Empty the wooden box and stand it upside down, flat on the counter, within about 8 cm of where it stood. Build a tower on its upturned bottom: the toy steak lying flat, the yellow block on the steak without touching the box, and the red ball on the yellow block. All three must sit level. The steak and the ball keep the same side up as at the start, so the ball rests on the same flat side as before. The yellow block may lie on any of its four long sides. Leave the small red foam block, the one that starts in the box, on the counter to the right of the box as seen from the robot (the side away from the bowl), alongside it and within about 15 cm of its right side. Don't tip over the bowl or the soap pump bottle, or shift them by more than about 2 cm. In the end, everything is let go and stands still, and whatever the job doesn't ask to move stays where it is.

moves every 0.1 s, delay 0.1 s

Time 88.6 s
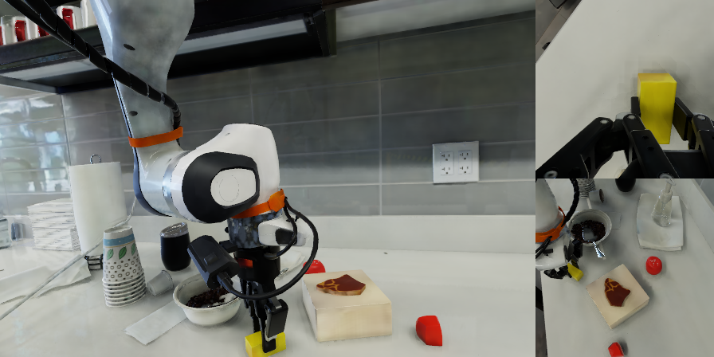C506 R494578359500600500456500590029e449419309

R503446498
R516443504
R526448509
R532459510499500500490
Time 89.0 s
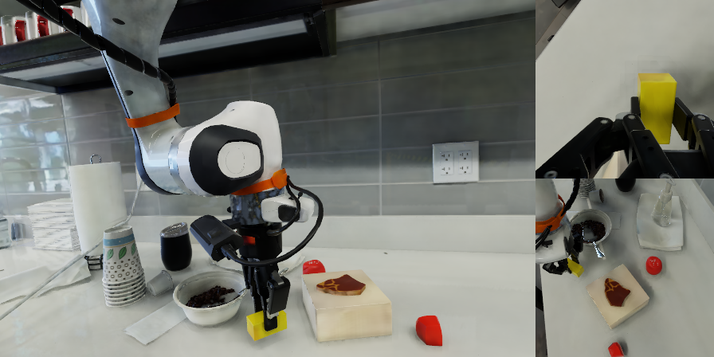C506 R497567363500600501456499590029e446418304

R537471511
R540479512
R542484513
R544490515
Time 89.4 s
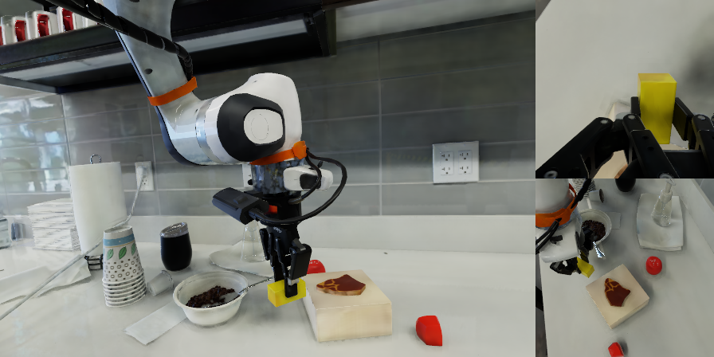C506 R508559368501600502455499589029e446418303

R546494516
R545496516
R534497511
R530498509
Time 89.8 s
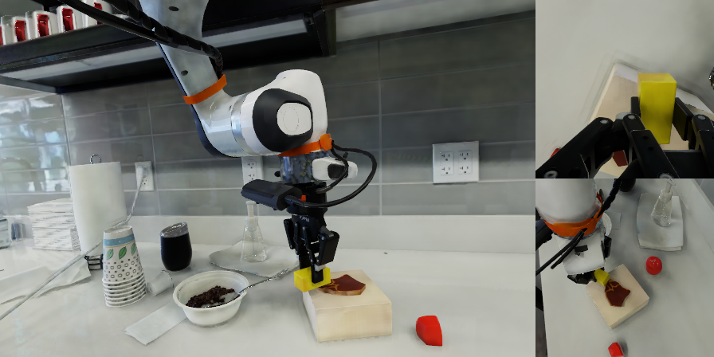C506 R520558374502600501455500589029e451420310

R526497507
R524496506
R522495505
R519495503
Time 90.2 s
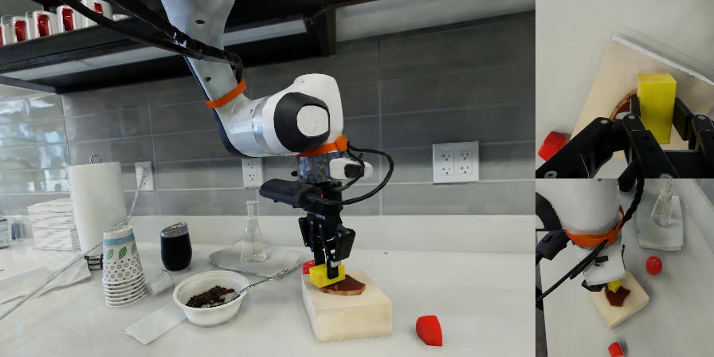C506 R526559378502600501455500589029e455422315

R515495500
R512497498
R510498497
R509500496
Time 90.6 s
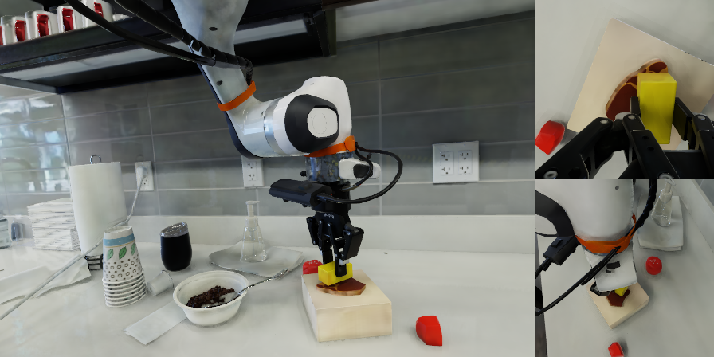C506 R530560380501600500455500589029e458424317

R508501496
R508500496
R506498496
R505496495
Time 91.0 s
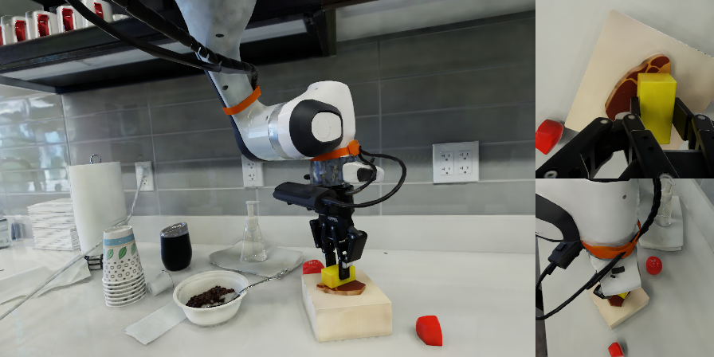C506 R531561381501600500455500589029e459425319

R503496493
R503496493
R502496493
R502496493
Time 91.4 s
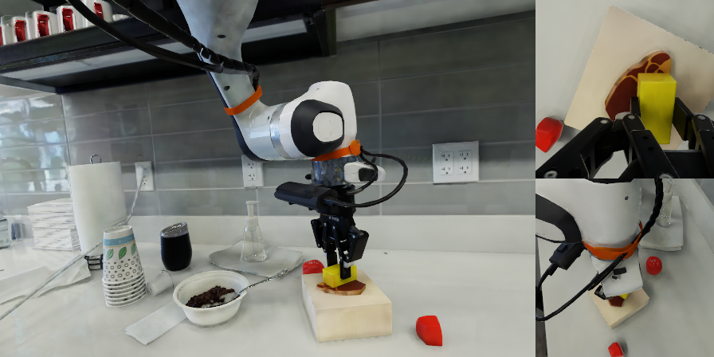C506 R532561381501600500455500589029e459425319

R501496495
R500496498
R499497500
R499497501
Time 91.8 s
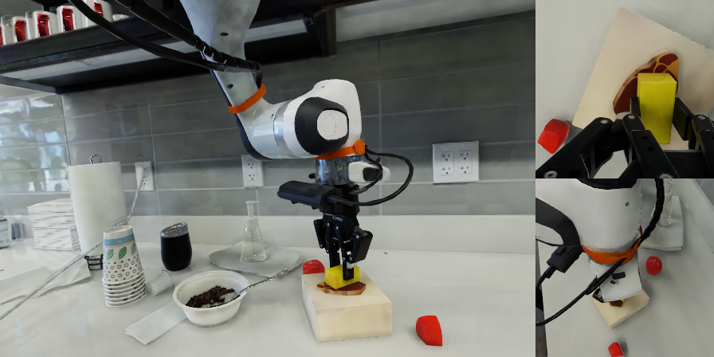C506 R532561379500600499455501589029e459425319

R499498500
R498498500
R498498500
R498498500
R498498500
R498498500
R498499500
hold
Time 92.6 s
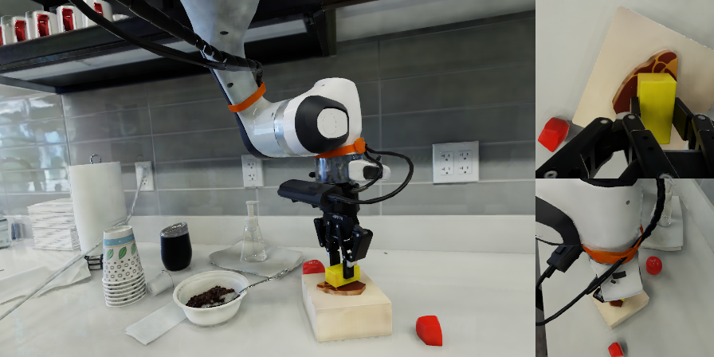C506 R532560379500600499455501589029e459425319

hold
R498501500
R498501500
R499503500
R500505500
R500507501
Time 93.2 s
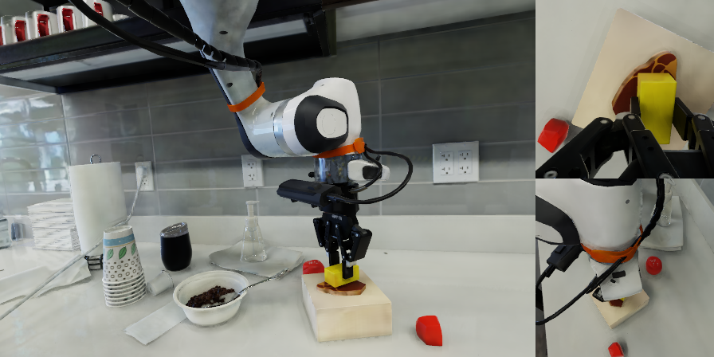C506 R532560379499600499455501589029e459425319

R501509501
R502508502
R503507503
R504506503501500499518
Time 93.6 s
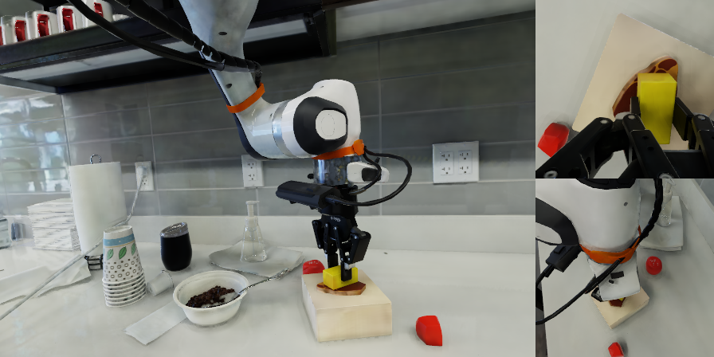C506 R531561379499600499455501590029e459425319

R504506503501500499518
R504506503501499499518
R504506503501499499511
R504506503
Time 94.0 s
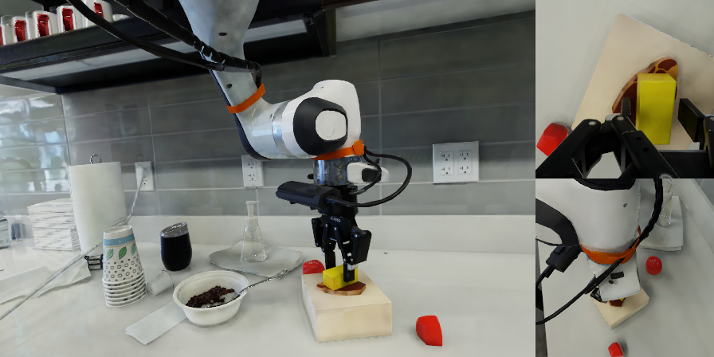C506 R531562379499600499455500589047e459425319

R504504502
R503502502
R502500501
R502498501
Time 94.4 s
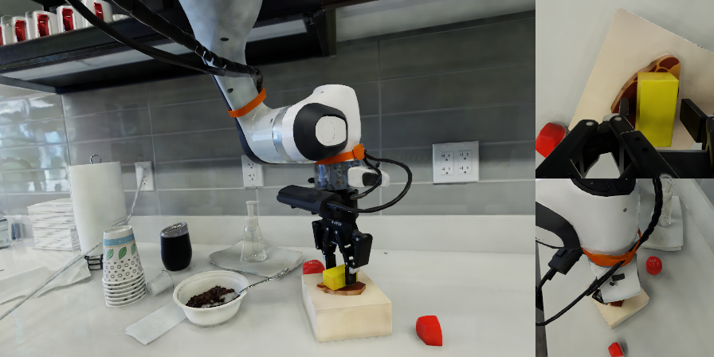C506 R532563379500600500455500589047e460426320

R502498501
R502498500
hold
R498487498
R496474496
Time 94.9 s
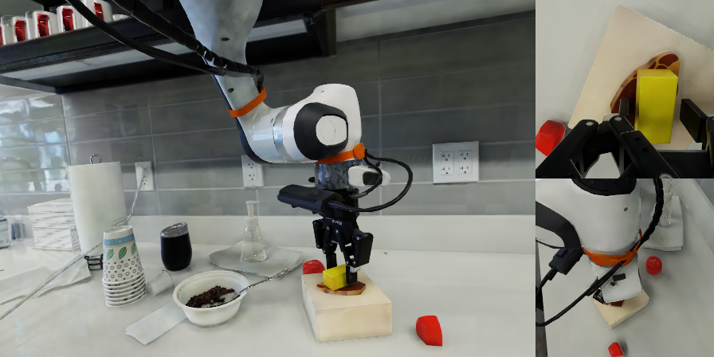C506 R532563380500600500455500589047e460425319

R492470509500500500511
R489469522499500501511
R487474526498501501508
R487487533497501501508
